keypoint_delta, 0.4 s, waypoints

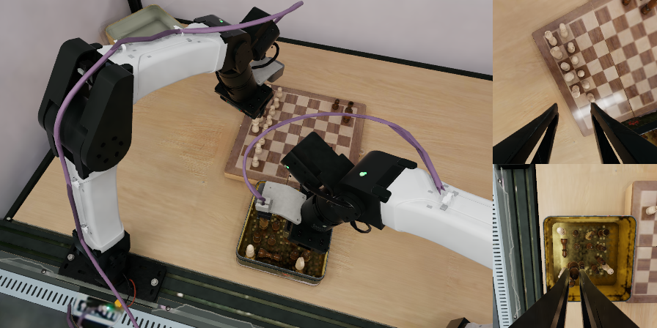R 84 622 241, -31 95 9, 28 1 96, 13. L 13 613 518, 20 95 24, 77 0 -64, 41. Camera 725, 0 85 52, 100 0 0

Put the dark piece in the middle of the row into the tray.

R499516499503499513496498489 L503513502503499498496499503
